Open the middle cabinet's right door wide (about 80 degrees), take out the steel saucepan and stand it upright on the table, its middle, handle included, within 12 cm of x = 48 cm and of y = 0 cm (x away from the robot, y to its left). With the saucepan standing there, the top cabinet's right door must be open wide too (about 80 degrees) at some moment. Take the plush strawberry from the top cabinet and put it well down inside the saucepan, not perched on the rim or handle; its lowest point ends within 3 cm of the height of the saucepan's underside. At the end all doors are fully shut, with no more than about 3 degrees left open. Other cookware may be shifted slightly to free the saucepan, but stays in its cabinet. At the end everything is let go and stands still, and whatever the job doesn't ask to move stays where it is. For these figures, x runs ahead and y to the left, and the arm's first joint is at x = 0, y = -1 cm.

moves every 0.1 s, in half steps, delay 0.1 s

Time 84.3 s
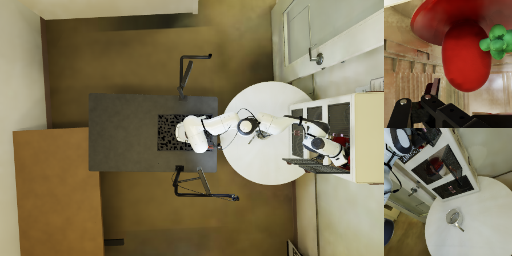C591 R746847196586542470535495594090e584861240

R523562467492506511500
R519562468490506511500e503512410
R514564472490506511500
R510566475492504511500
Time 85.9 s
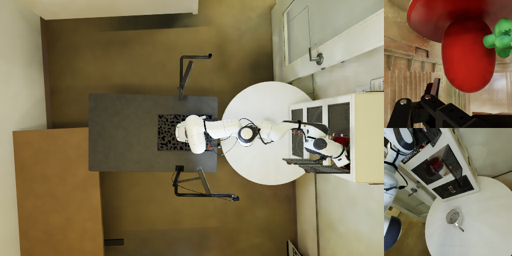C591 R749846195586541469535496594090e585861228

R501564478494504511500
R501562480496504512500
R499556482496504512500
R499554480496504512500
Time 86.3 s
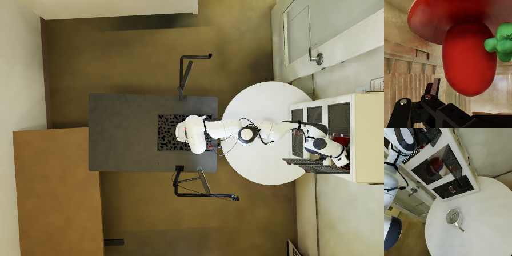C591 R749848194586540469535497594090e585861228

R499554480496504512500
R499556478496504512500
R499558478496504512500
R499560478496504512500
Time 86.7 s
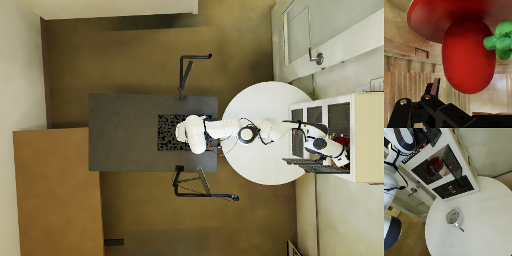C591 R749847195586540469535497594090e585861228

R499554480496504512500
R499550480497504510500
R499550480497504510500
R499550482497504510500
